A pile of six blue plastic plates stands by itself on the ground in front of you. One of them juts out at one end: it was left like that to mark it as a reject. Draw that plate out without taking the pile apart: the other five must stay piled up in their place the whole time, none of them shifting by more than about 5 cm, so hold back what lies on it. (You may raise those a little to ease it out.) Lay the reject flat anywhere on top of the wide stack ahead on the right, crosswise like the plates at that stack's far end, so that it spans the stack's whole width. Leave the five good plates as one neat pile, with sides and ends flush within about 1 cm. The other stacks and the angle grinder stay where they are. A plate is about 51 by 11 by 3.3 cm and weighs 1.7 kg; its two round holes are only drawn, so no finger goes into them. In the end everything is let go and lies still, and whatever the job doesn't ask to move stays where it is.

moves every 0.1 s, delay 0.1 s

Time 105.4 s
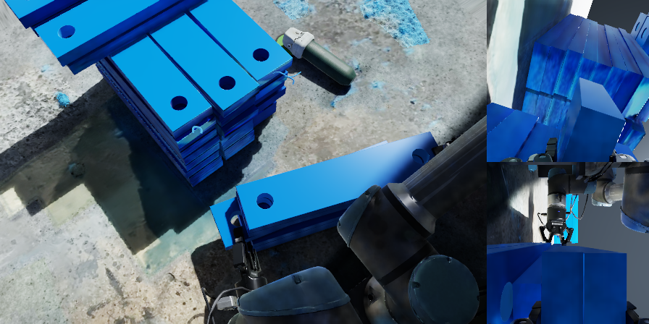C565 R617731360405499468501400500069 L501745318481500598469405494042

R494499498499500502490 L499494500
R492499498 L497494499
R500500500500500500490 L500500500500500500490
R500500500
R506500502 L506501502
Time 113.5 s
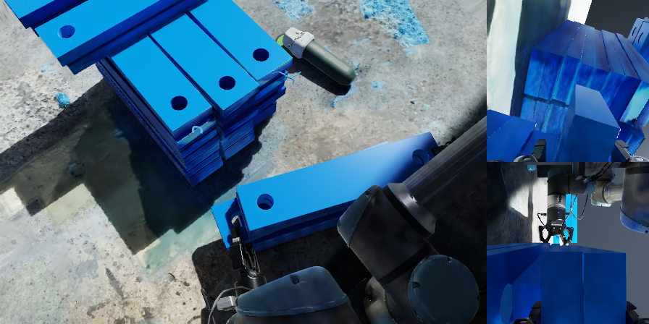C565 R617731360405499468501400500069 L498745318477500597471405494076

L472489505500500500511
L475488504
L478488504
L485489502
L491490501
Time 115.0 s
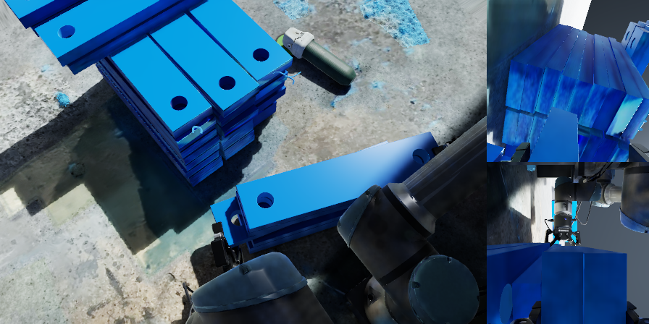C565 R617731360405499468501400501069 L490738320478501597471404494088

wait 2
R499499500 L499499500
L498499499
R497499499500500501490 L497499499
R496499499 L496499499
R494499498 L494499498
R493499498 L493499498
R492499497 L492499497
R491499497499500501490 L492499497
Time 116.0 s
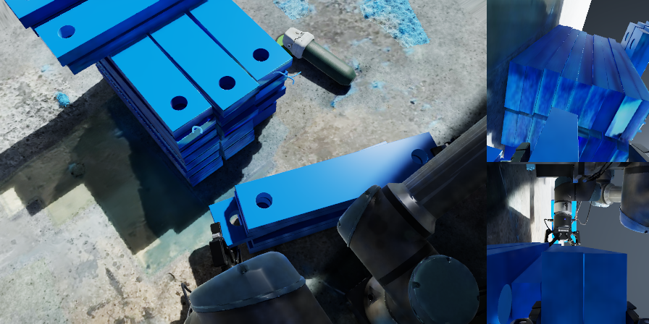C565 R616731360405498468502400500069 L488738320478501597471405494088

R490498496 L491499497
R490498496 L491499496
R490498496 L491499496
R490498496499500501490 L490499496
R491499497 L490499496
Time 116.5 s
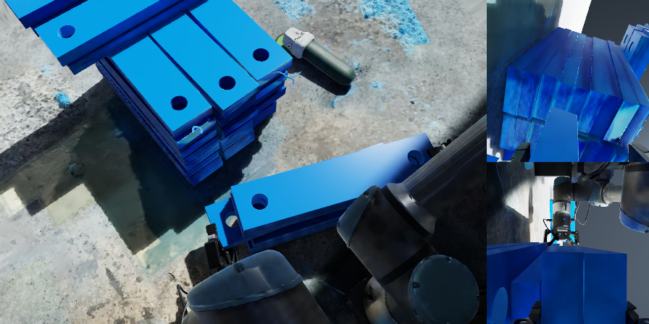C565 R613731359405497468502400501069 L486738319478501597471405494088

R492499497 L490500496
R493499497499500502490 L490500496
R494499498 L490500496
R495498498 L489500496
R496498498 L488500496
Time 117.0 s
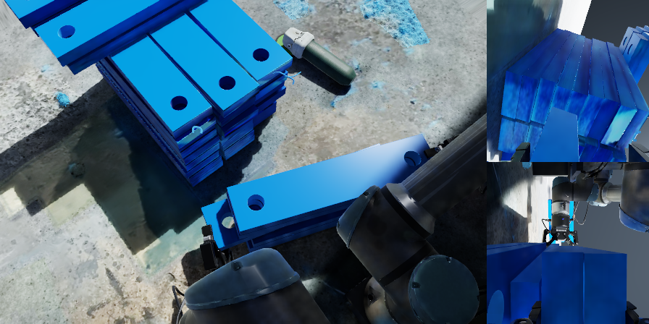C565 R611731359405496468503400501069 L483738318478500598470405494088

R496499498 L488500495
R497499499 L488501495
R498499499 L488501495
L488501495
L488501495
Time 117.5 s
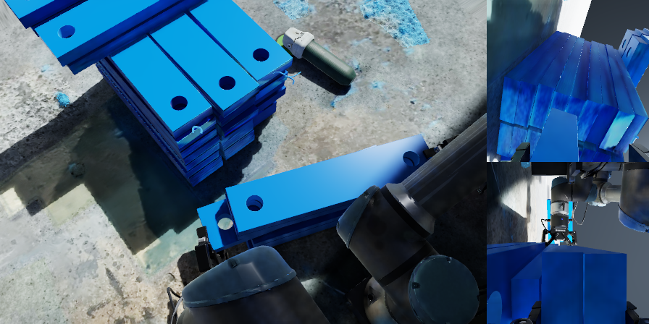C565 R611730358405496468504400501069 L481738317478500598470405494088

R500500500 L500500500
hold
L501501500
L506501502
L511501504
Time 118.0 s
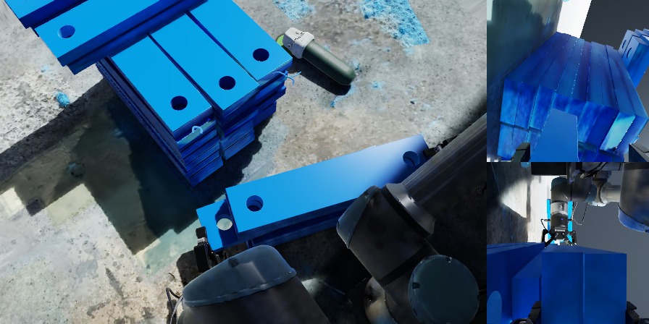C565 R611730358405496468504400501069 L480738317478501597471405494088

L511500504
L510500504
L509499503
L507499502
L507499502
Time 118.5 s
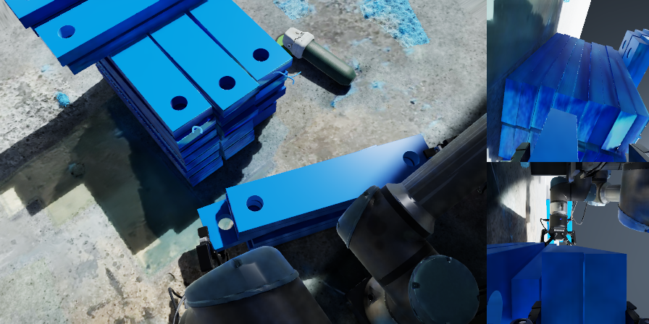C565 R611731358405495468504400502069 L481738318477501597472404494088

L507498502
L506498502
L505498502
L505498502
L505498502
R501500500 L505498502
R502499501 L504498501
R505499502 L504497501
R507498503 L504497501
R510498504 L503497501
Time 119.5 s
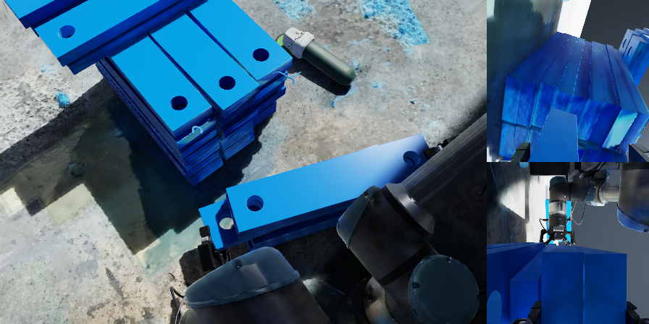C565 R611730359405495468505400502069 L483738318477501597471404494088

R513498504 L502497501
R515499505 L501498500
R516500505 L501498500
R516500506
R516500506
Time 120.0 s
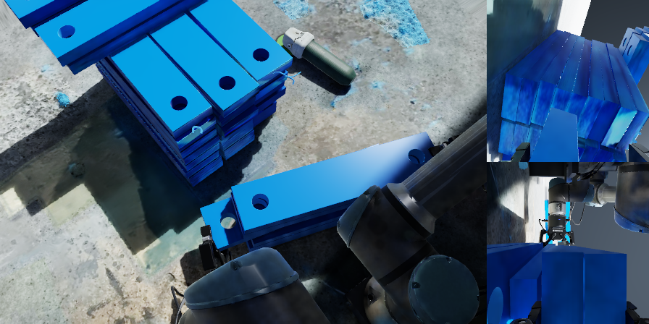C565 R615730360405495468505400502069 L483738318478501597471404494088

R516500506
R517500506
R517500506
R517500506
R500500500 L500500500
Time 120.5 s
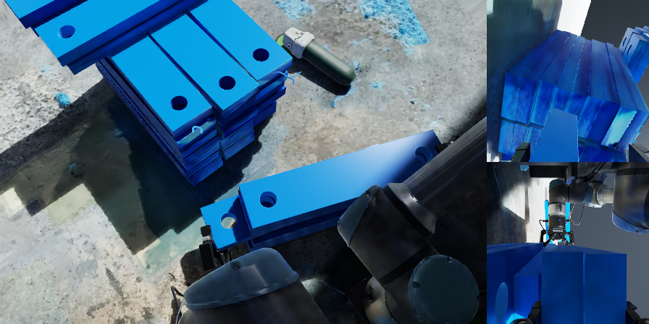C565 R620730361405495468505400502069 L483738318478501597471404494088

R500500500
R493500497
R489500496
R486499495
R487499496
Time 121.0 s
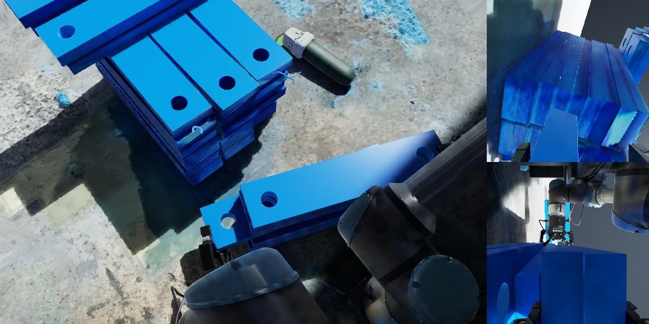C565 R619730361405495468505400502069 L483738318477501597471404494088

R486499495
R485500495 L501500500
R483500494 L502501500
R482500494 L502501501
R486500495 L502501501
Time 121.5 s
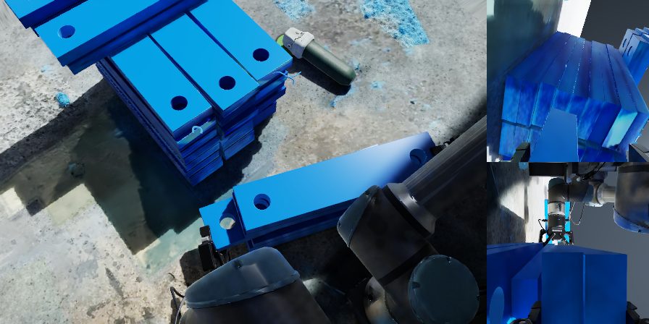C565 R614730359405495468505400502069 L482738318477501597471404494088

R485500495 L502501501
R490499497 L502500501
R488499496 L502501501
R491499497 L502500501
R493499498 L503499501
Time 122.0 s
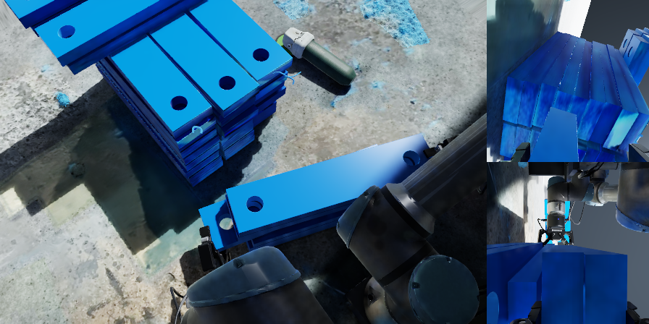C565 R610730358405495468505400502070 L482739318477501597472404494088

R496500499 L503499501
R498500500 L503499501
L503499501
L503499501
L503499501
L503501501
L503503501
L503505501
L503506501
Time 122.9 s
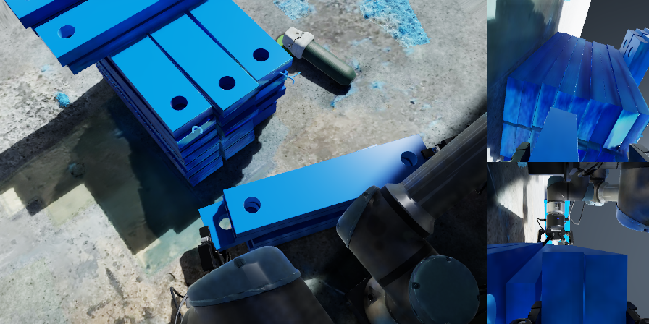C565 R609730358405495468505400502070 L482739318477501597471404494088

L503505500
L503504500
L501503500
L501502500
hold
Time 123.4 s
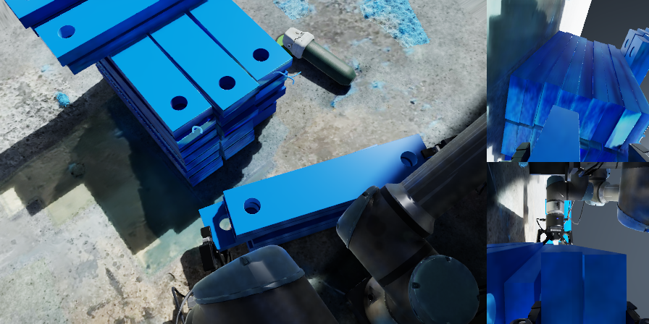C565 R609730358405495468505400502070 L483740318477500597471405494088

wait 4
R502501500
R503501501
R504501501
R505501501
R506501502
R506501502500500499490
R507501502
R507501502
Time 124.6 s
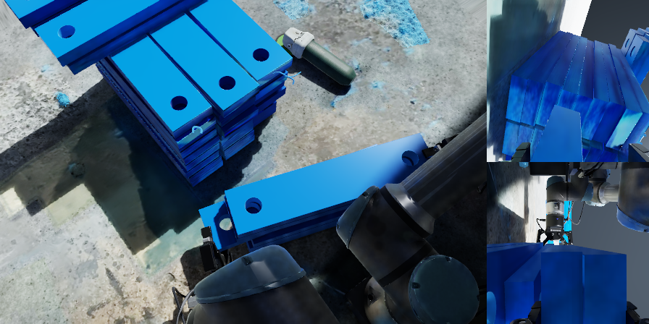C565 R610729358405496468504400502069 L483741318477501597471405494088

R508501502
R509501503500500499490
R509502503501500498490
R510502503
R510502503
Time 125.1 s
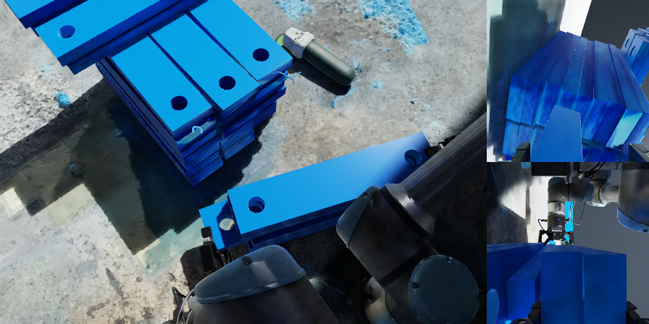C565 R612729359405497468503400501069 L483741318477501597471405494088

R510502503
R511502503501500498490
R511502504
R511502504
R512502504500501498490
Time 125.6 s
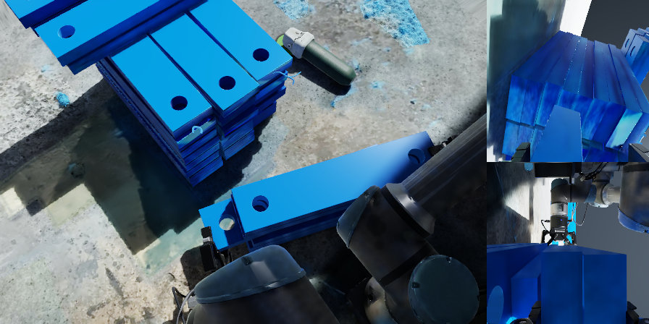C565 R614729360405499467501400501069 L483741318477501597471405494088

R512502504500501498490
R513502504501501498490
R514502504501500497490
R515503505501500497490
R516503505501500497490
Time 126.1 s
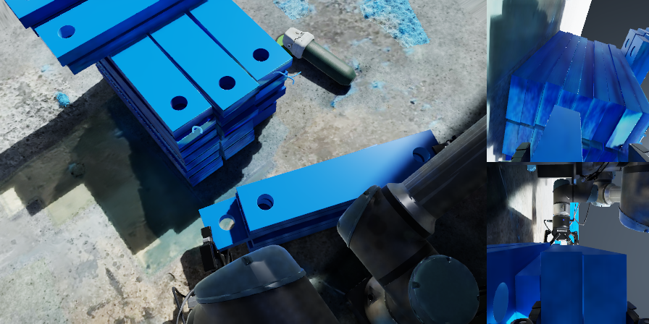C565 R617729361405501468499400500069 L483741318477500597471405494088

R516503506501500497490
R516503505501500497490
R515503505
R513503504
R512503504501501498490
